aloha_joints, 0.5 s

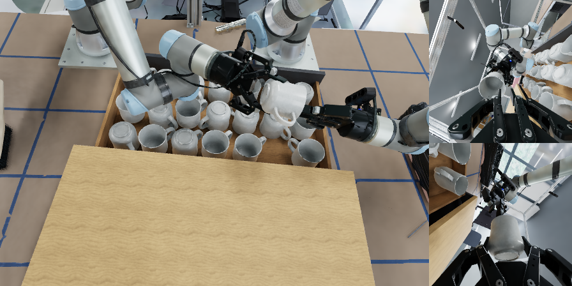R joints 122 -53 111 -243 -68 245, 480 196 310, 59 81 7, -39 20 90, 76. L joints -59 -122 -92 -158 41 -99, 481 272 263, -15 -98 15, -33 -10 -94, 26. Camera 878 14 795, -49 7 -87, 2 100 7
[-1.029, -2.132, -1.601, -2.765, 0.710, -1.735, 0.30, 2.121, -0.932, 1.935, -4.234, -1.180, 4.284, 0.87]

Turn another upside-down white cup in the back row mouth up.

[-1.055, -2.114, -1.617, -2.773, 0.685, -1.726, 0.30, 2.122, -0.931, 1.932, -4.237, -1.181, 4.285, 0.41]
